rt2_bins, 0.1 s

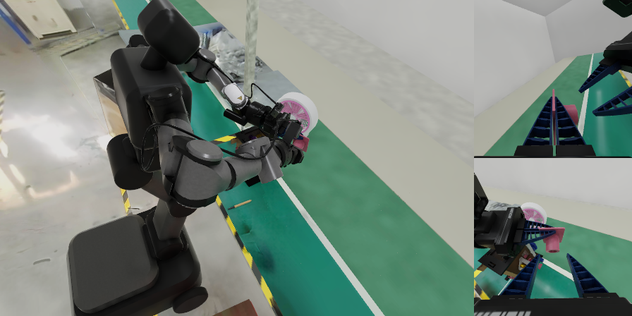R 393 -292 319, 72 44 -54, 50 -87 -4, 55. L 451 -252 326, 50 -86 -4, -85 -48 -21, 4. Camera -130 -892 1081, 31 62 -73, 90 -43 1

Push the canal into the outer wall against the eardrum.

0 133 131 124 128 128 128 119 128 128 128 128 128 128 255
